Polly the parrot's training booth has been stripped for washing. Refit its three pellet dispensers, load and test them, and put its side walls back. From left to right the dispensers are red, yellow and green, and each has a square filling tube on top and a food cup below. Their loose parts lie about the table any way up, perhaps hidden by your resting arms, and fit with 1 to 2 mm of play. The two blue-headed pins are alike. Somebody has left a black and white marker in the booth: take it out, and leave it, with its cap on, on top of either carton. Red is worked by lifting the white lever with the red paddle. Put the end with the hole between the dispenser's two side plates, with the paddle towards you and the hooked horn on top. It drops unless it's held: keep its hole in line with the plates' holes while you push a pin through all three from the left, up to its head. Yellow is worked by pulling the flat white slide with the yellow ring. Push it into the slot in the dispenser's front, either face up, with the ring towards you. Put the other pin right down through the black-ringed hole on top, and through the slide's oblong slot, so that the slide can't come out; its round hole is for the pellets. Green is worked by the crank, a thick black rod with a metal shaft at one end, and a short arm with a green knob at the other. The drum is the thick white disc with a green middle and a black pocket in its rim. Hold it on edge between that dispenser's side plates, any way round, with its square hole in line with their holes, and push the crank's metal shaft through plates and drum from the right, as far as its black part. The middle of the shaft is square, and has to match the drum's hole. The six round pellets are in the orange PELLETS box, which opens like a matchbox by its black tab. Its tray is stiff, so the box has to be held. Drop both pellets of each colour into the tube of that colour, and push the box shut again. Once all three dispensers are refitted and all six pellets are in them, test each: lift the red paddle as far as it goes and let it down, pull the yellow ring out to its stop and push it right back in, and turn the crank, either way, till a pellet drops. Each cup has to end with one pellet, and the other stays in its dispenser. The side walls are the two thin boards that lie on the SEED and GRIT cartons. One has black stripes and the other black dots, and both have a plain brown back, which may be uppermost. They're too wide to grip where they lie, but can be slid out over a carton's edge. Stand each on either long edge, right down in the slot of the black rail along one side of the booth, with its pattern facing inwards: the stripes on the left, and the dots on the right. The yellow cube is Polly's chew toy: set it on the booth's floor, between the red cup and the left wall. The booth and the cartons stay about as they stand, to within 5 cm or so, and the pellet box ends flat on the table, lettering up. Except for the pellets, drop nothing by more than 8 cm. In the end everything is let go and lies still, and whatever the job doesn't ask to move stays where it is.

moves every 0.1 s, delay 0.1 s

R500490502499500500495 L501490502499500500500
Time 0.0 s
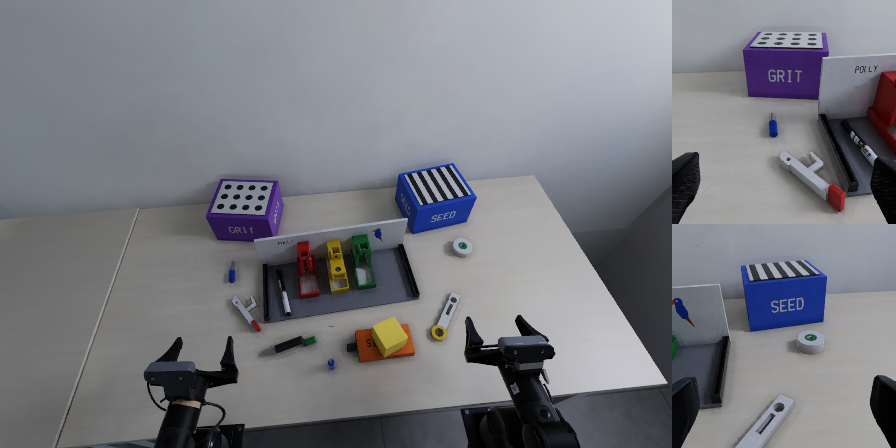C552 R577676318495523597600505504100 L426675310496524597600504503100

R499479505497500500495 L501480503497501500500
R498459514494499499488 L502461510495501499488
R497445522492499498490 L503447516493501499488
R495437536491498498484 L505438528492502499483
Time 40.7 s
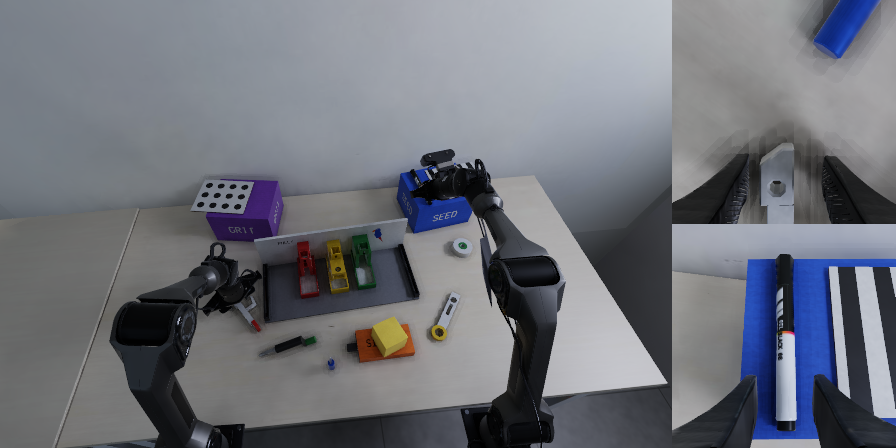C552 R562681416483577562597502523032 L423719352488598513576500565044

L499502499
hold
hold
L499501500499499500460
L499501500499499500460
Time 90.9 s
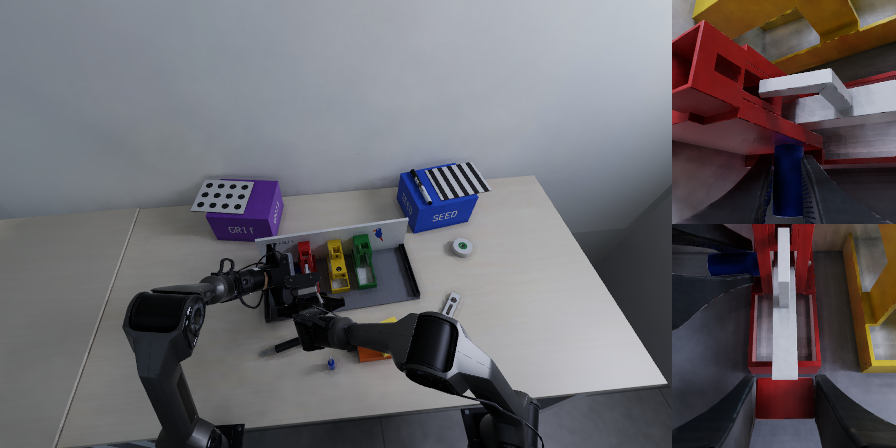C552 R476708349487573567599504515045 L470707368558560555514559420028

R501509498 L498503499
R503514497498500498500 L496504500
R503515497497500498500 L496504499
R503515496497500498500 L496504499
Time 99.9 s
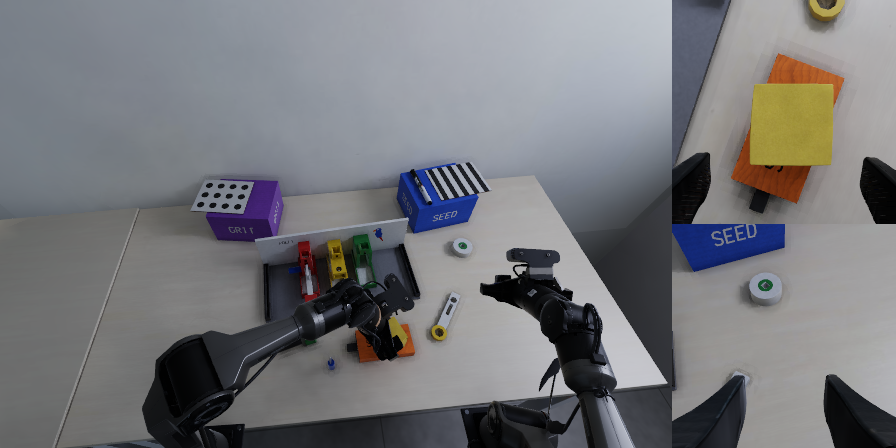C552 R589670337507572569599502489046 L523688319530594516544501410088

R501493502 L502498499
R501493502
R501493502
R501493502
R502493503 L504510502
R502493502 L507520503
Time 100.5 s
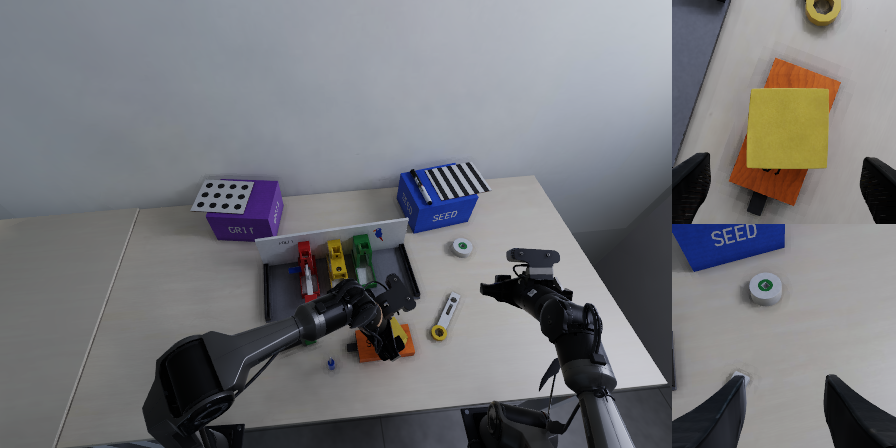C552 R589670337507572569599502489046 L523688319530594516544501410088

R501493502 L510526505500501499500
R501493502 L510526505
R501493502 L508524504
R501493502 L506520503
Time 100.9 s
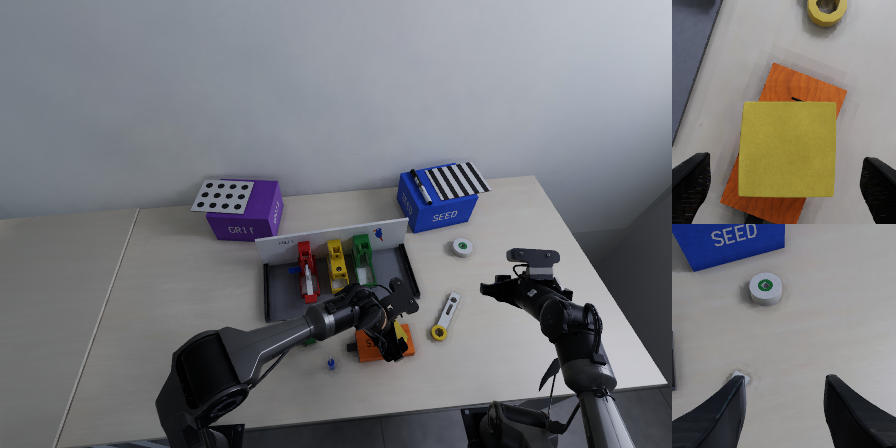C552 R589670337507572569599502489046 L526696320531594515544500410088

R501493502 L505517502
R501493502 L504514502
R501494502 L503512501
R501496501 L502511501
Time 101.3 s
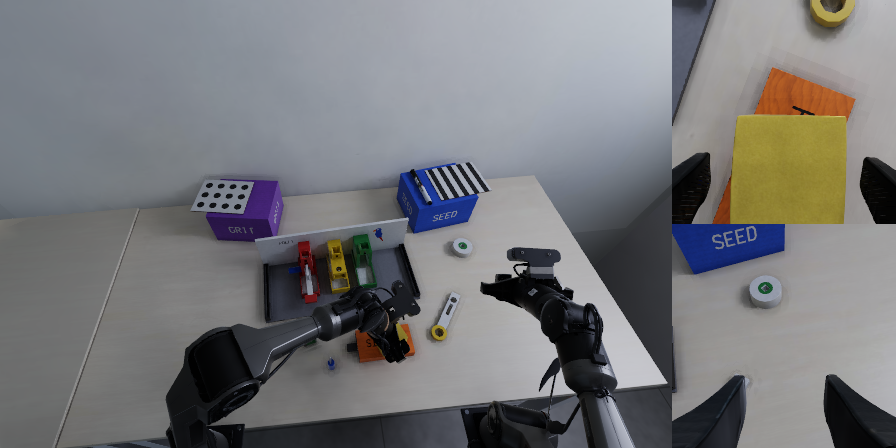C552 R590669337507571570599502489046 L528701321531594515544500410088

R501498501 L502511501
L501508500
L501508500
L501507500
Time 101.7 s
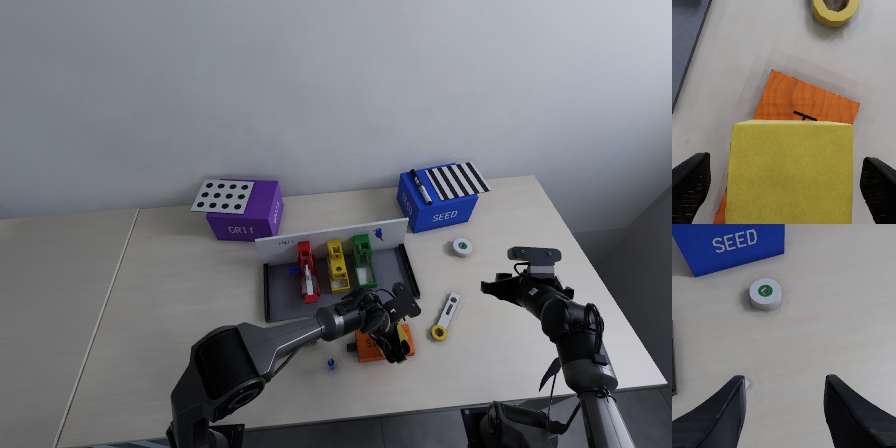C552 R590669337507571570599502489046 L529703321531594516544500410088

L501506500
L500504500
L500503500
L500503500
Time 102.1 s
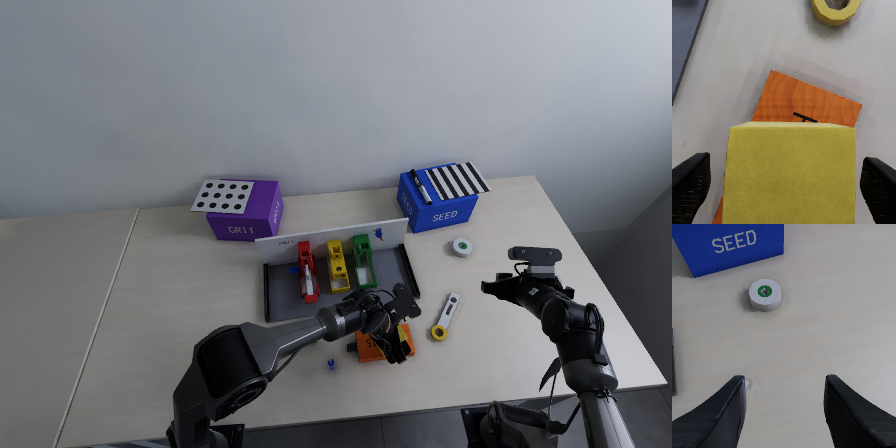C552 R590669337507571570599502488046 L529704322531594516544500410088

L500502500
L500502500
L500502500
L500502500
L500502500
L499502500
L499502499
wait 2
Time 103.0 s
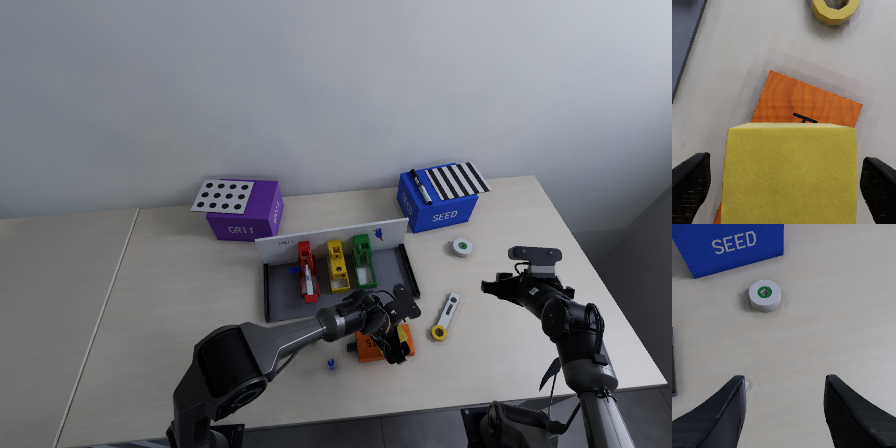C552 R590669337507571570599502488046 L529704321531594516544500410088

hold
L500500500500500500495
L500500500500500500495
L500500500500500500492
L500500500500500500492
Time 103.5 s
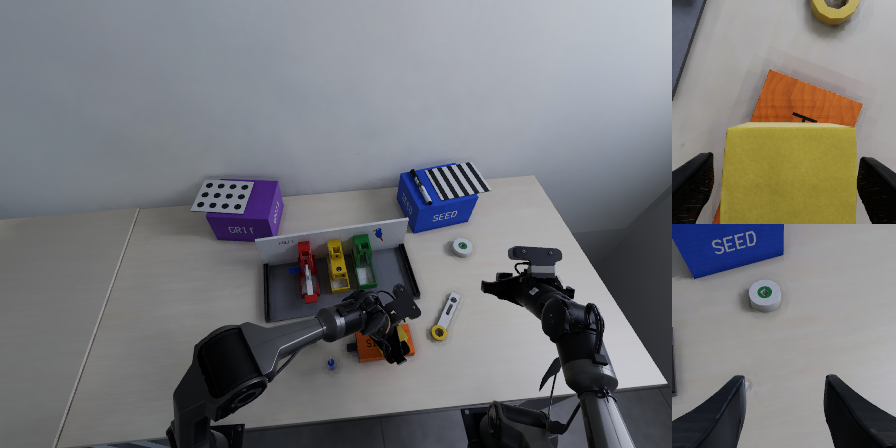C552 R590669337507571570599502488046 L529704321531594516544500410082

L500500500500500500492
L500500500500500500492
L500500500500501500492
L500500500500500500492
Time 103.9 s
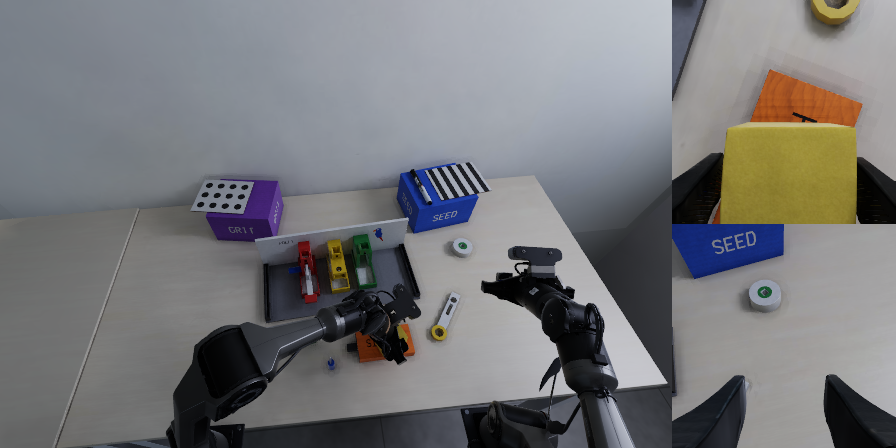C552 R590669337507571570599502488046 L529704321531594516543500410070

L500500500500500500492
L500500501500500500492
L500500501500500500492
L500500501500500500492
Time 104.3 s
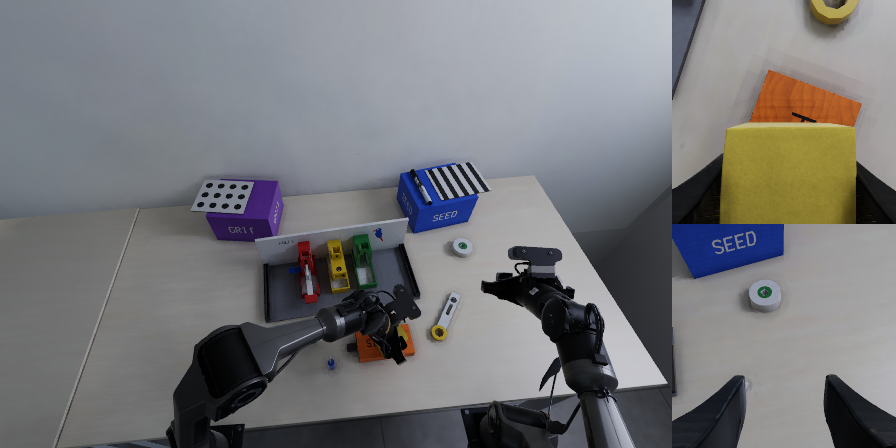C552 R590669337507571570599502488046 L529704321531594515543500410058

L500500501500500500492
L500500501500500500492
L499500501500500500495
L500500501500500500495
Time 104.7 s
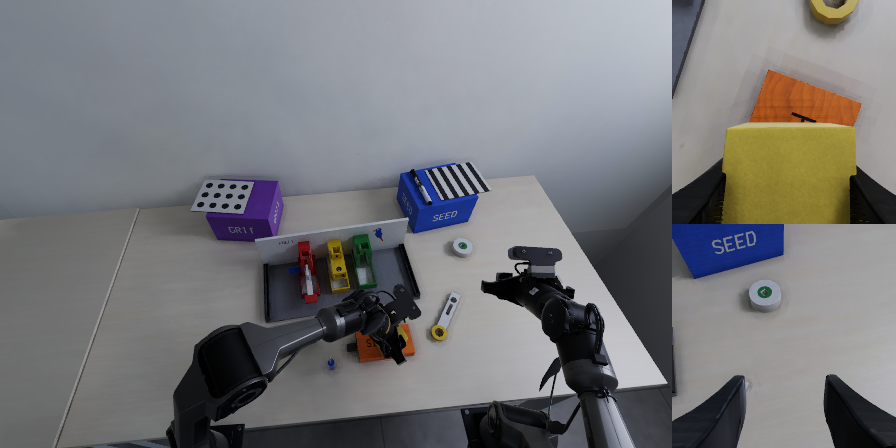C552 R590669337507571570599502488046 L529704321531594515543500410055

L500494501500500500506
L499489501
L499481501
L499473501
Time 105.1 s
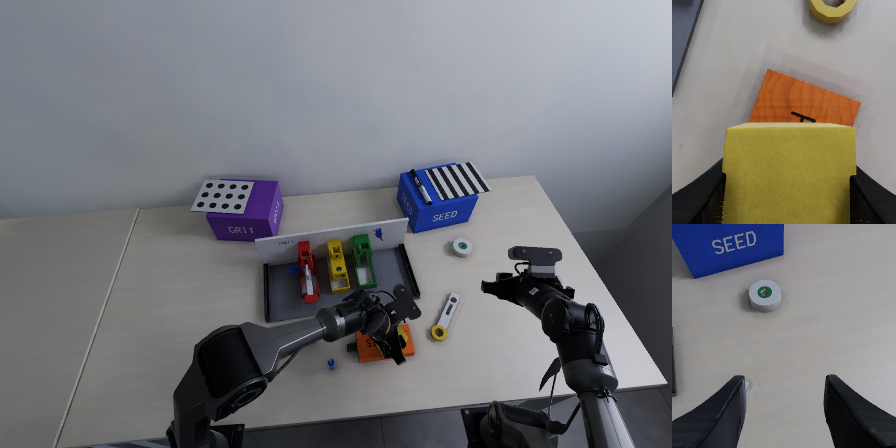C552 R590669337507571570599502488046 L529704321530594515543500410055

L500472502
L500474502
L500482502
L499488503
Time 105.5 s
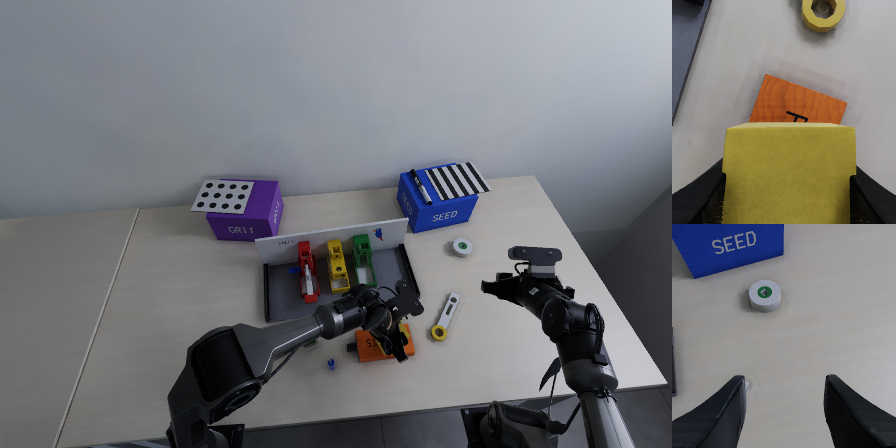C552 R590669337507571570599502488046 L529698320531594514542500409055

L499491503
L499492503
L499492503
L499492503
L499491503
L499492504
L499492504
L499491503
L499492503
L499492503
L499492503
L492485505502496499500
L484479507502494498500
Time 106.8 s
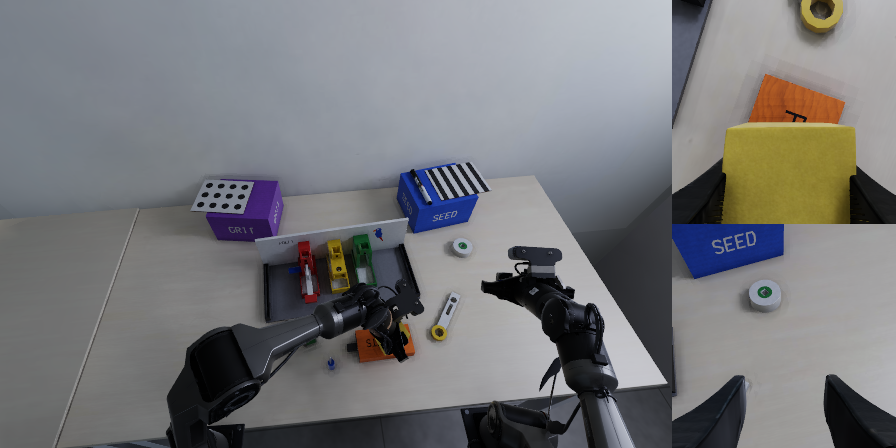C552 R590669337507571570599502488046 L529697320531594514543500410055

L468471509502489497500
L454468510502486497500
L441471519501478498500
L434475528501472498500
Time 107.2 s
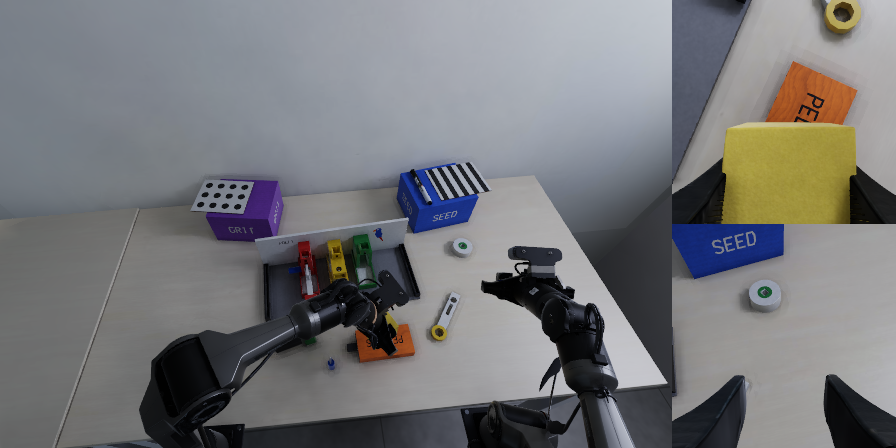C552 R590669337507571570599502488046 L517686323533592521555500416055

L430485537499465499500
L429493541498461500500
L428498540498460500500
L427499537499459500500
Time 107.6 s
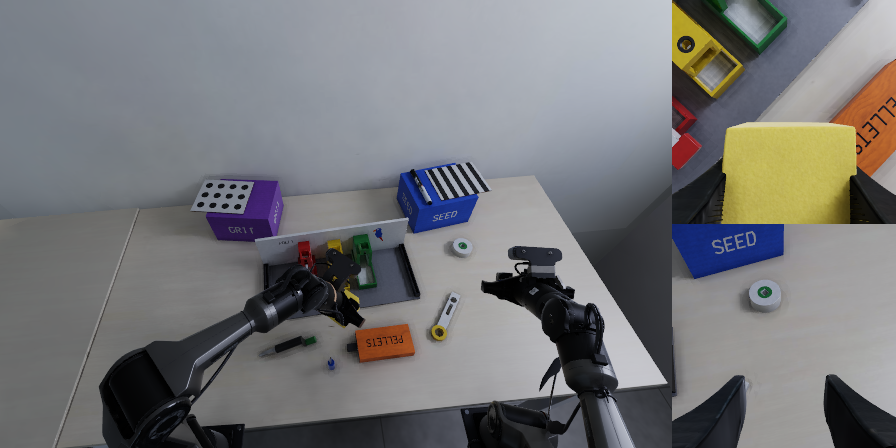C552 R590669337507571570599502488046 L493682336523592532584498445055

L426500532499459500500
L426500528500459500500
L437510534498462501500
L448519541497466502500
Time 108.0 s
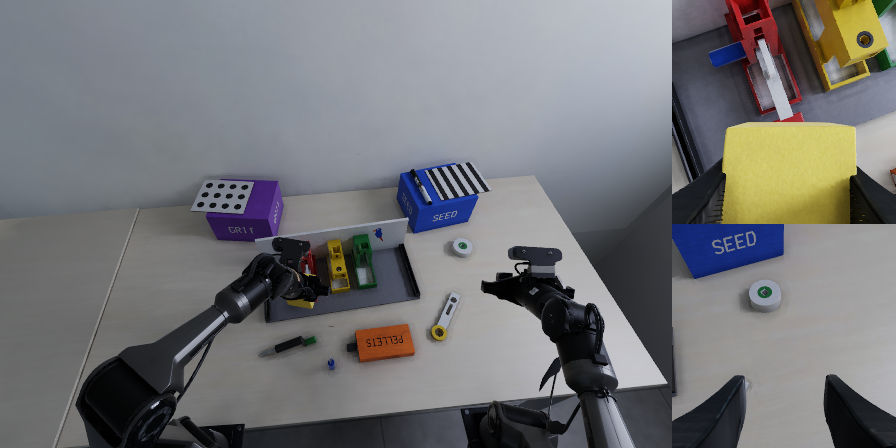C552 R590669337507571570599502488046 L469683346507592538599498488055

L465529537496475503500
L478533531496482503500
L488534520498490502500
L495534514500495500500
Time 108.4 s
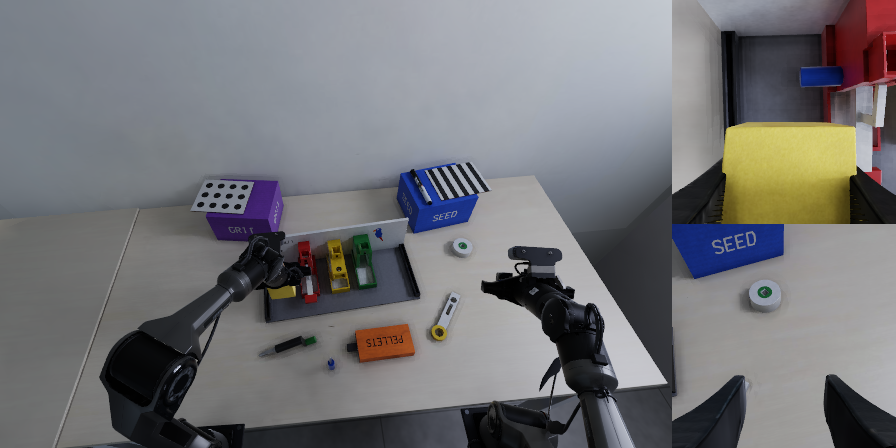C552 R590669337507571570599502488046 L459694356495594533599501512055

L498530509
L497530504
L497524502
L497519502
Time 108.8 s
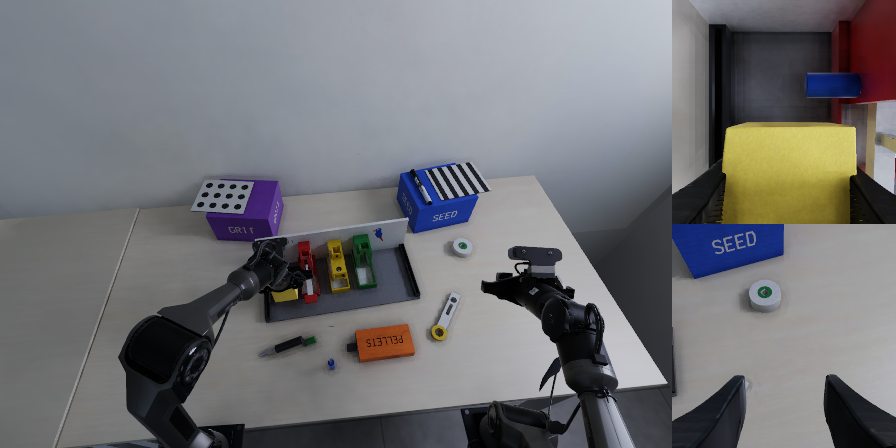C552 R590669337507571570599502488046 L459703357495594534599500513055

L497515502
L497515502
L497515501
L497515501
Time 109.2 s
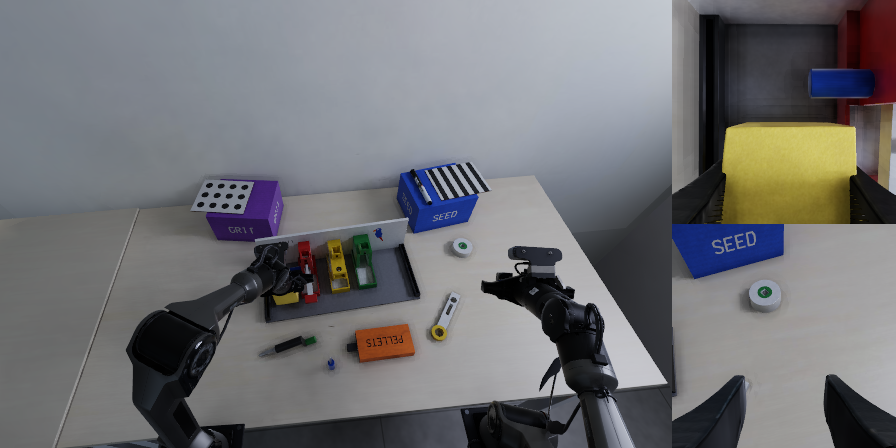C552 R590669337507571570599502488046 L459707358496594534599500513055

L497510501
L497506501
L497504500
L497503500
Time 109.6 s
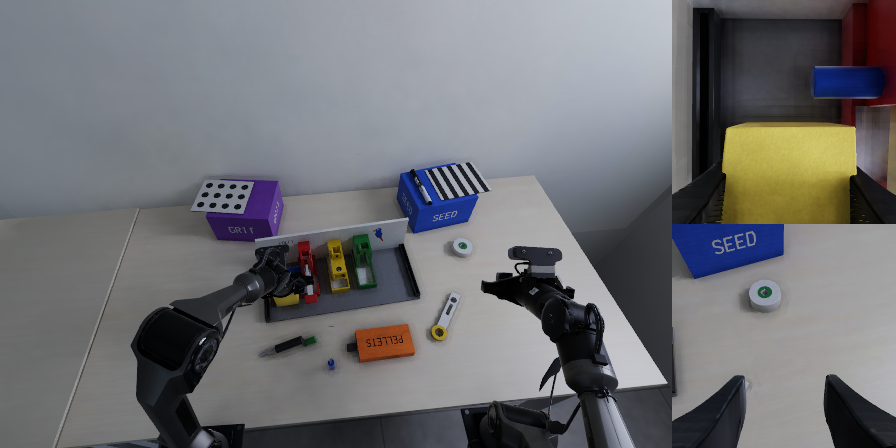C552 R590669337507571570599502488046 L459709358496594534599500513055

L497503500
L497503500
L497503500
L497503500
L497503500
L498502500
L498501500
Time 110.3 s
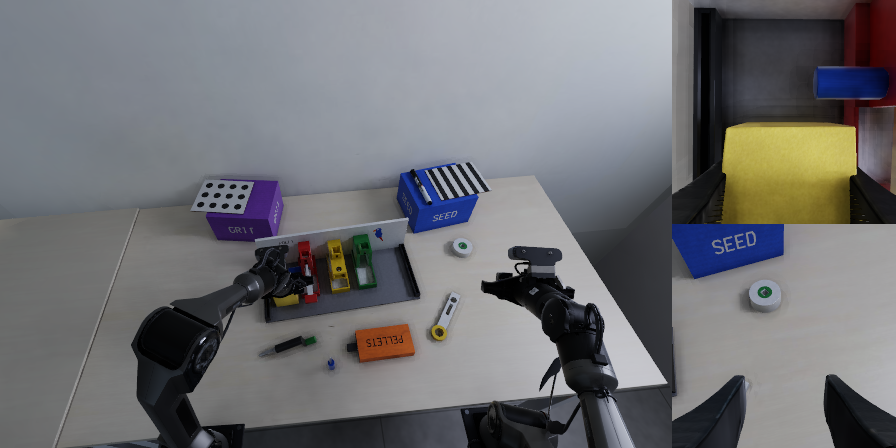C552 R590669337507571570599502488046 L458710358495594534599500513055

hold
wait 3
L499501499500500501520
L500501499500500501520
L500501499500500500512
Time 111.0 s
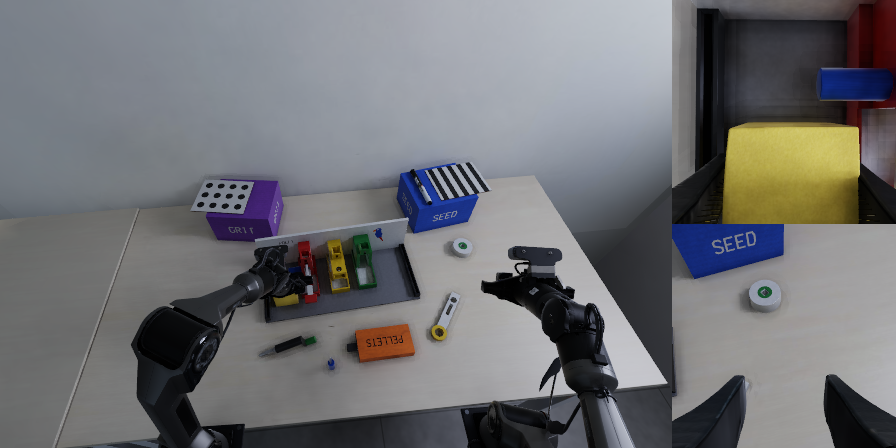C552 R590669337507571570599502488046 L458710358494594534599501514073

hold
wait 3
L502492497
L502484494
L501474490
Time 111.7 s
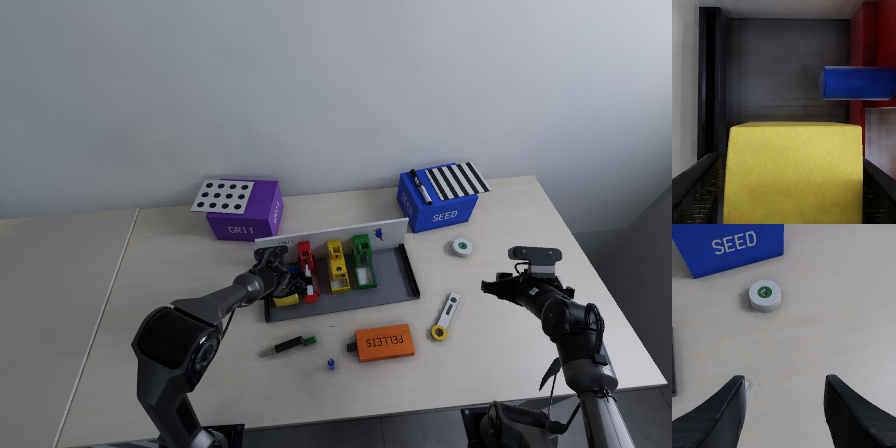C552 R590669337507571570599502488046 L458709357494594535599501514075

L501467487
L502465486
L503465487
L503471491
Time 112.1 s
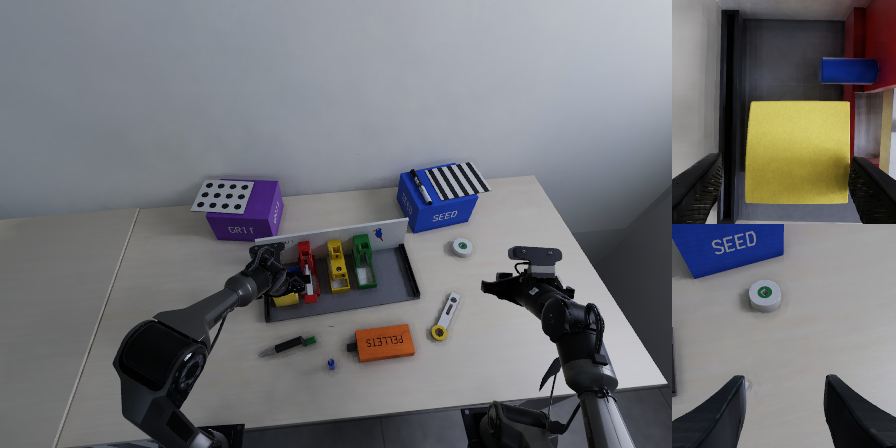C552 R590669337507571570599502488046 L457700353494594534599501515075

L503477493
L503485496
L504490498
L504492500
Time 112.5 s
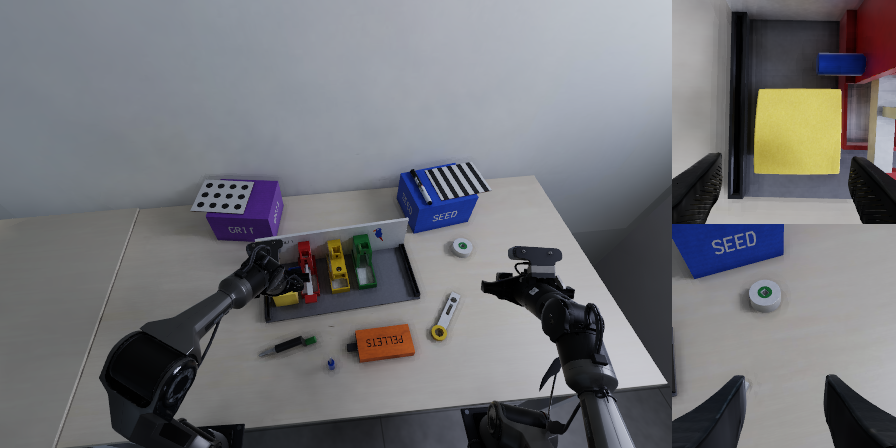C552 R590669337507571570599502488046 L457696352494594534599501515075

L504492500
L504493500
L503493500
L503493500
L503493501
L503493501
L503493500
L503493500
L503493500
L503493500
L503493500
L503494501
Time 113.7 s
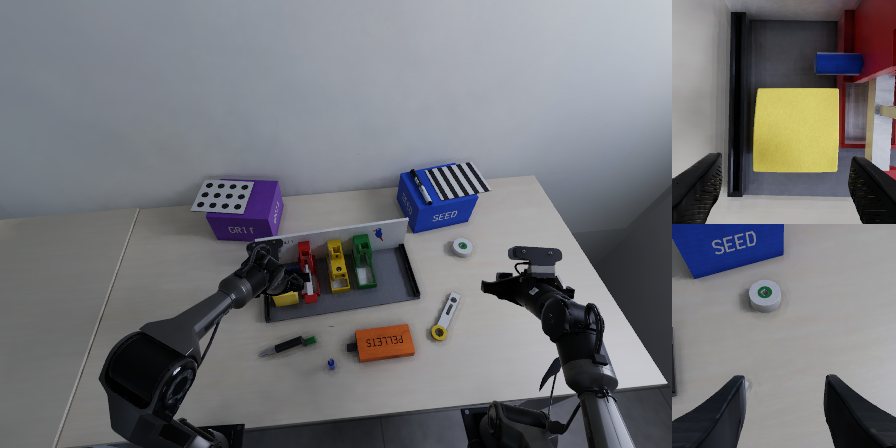C552 R590669337507571570599502488046 L458694352494594534599501515075

L502497500
hold
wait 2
R500506508498502501500
R500511516495503502500
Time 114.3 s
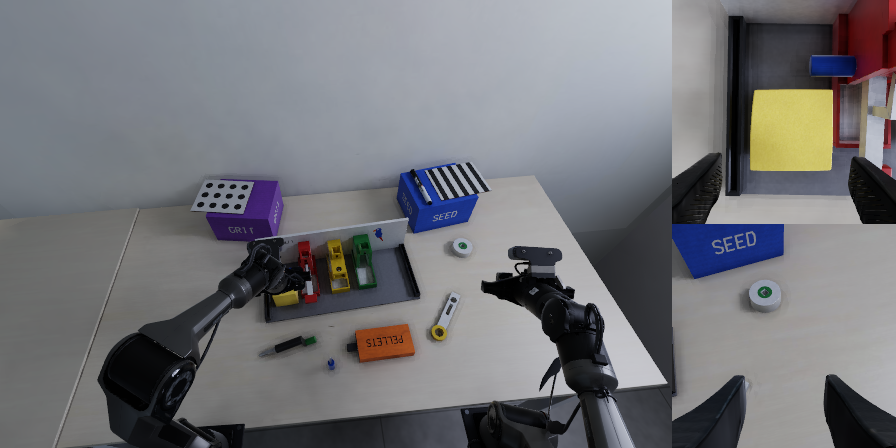C552 R590668338507570571599502488046 L458694352494594534599501514075

R499520531492505503510
R499529542487506503510
R499537552485507504513
R499541558483508505509
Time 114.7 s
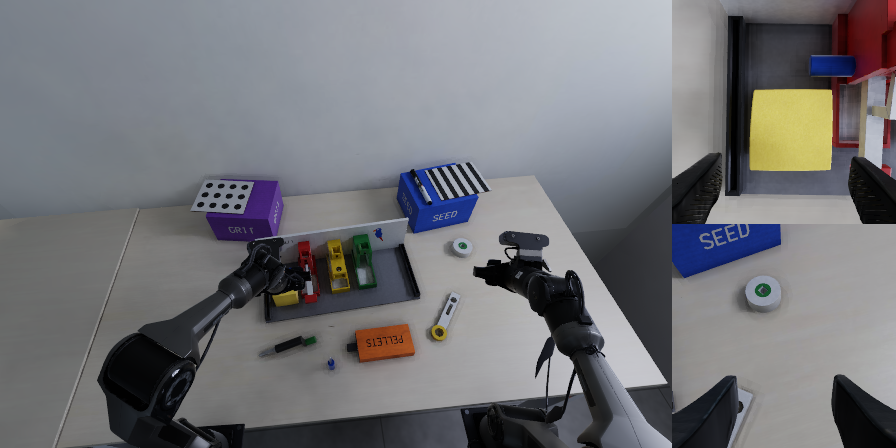C552 R589677350509580560598504480059 L458694352494594534599501514075

R499542560482509505513
R498543561481509505509
R498543554481509505511
R498542549482508504507
